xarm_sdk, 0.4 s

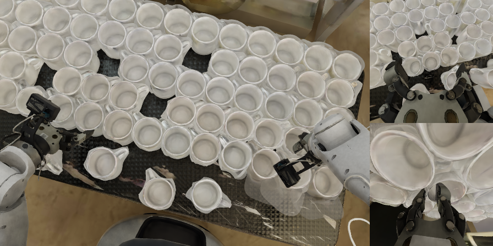R 442 -287 83, 0 0 -100, 68 73 0, 20. L 353 338 198, 78 -24 -58, -28 -96 3, 121. Camera 236 8 1144, 18 5 -98, 26 -97 0
right.set_servo_cartesian([442.2, -286.6, 83.5, 180.0, 0.0, 137.2])
right.set_gripper_position(142)
left.set_servo_cartesian([353.2, 337.6, 198.1, 176.9, -54.4, -13.5])
left.set_gripper_position(850)

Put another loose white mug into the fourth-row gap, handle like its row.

right.set_servo_cartesian([440.9, -287.6, 81.3, 180.0, 0.0, 136.8])
right.set_gripper_position(217)
